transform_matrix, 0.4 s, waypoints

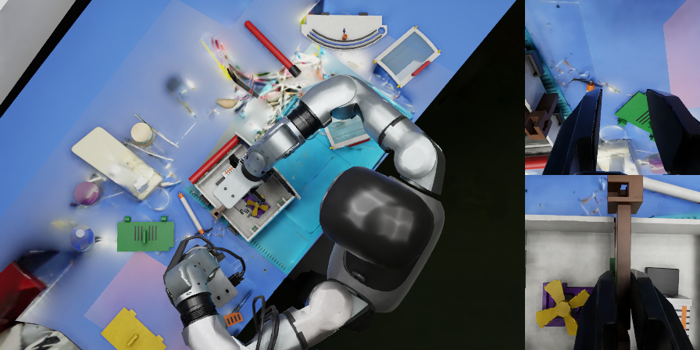R 268 50 57, 12 50 -86, 98 -21 1, 8. L 252 200 88, 14 -1 -99, 33 94 4, 31. Camera 130 154 1206, 10 -15 -98, -84 -55 0
right matrix: 0.177 0.977 0.121 0.268 0.837 -0.214 0.503 0.050 0.517 0.012 -0.856 0.057; gripper: 0.008
left matrix: -0.934 0.326 0.144 0.252 0.329 0.944 -0.005 0.200 -0.138 0.042 -0.990 0.088; gripper: 0.031

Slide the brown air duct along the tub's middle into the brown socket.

right matrix: 0.190 0.975 0.115 0.266 0.841 -0.222 0.494 0.046 0.507 0.003 -0.862 0.056; gripper: 0.000
left matrix: -0.934 0.325 0.145 0.252 0.328 0.945 -0.006 0.200 -0.139 0.042 -0.989 0.088; gripper: 0.032
